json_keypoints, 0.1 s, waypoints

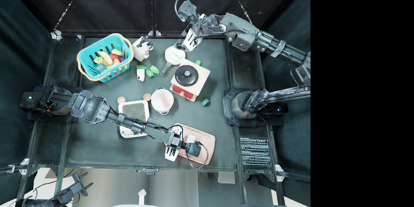R 218 -112 267, 33 54 -78, -85 52 0, 62. L -201 -124 23, -10 -28 -96, 95 -32 0, 33. Camera -234 -28 876, 27 2 -96, 2 -100 -1
{"right": {"points": [178.5, -177.0, 359.7, 253.1, -133.8, 266.6, 182.9, -90.8, 266.7]}, "left": {"points": [-188.9, -90.9, 138.1, -175.5, -132.9, 23.4, -225.6, -115.8, 23.5]}}

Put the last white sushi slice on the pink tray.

{"right": {"points": [178.6, -178.0, 359.2, 253.2, -133.6, 266.7, 182.8, -90.9, 267.1]}, "left": {"points": [-187.0, -90.8, 140.7, -173.8, -133.6, 26.2, -224.9, -116.0, 26.5]}}
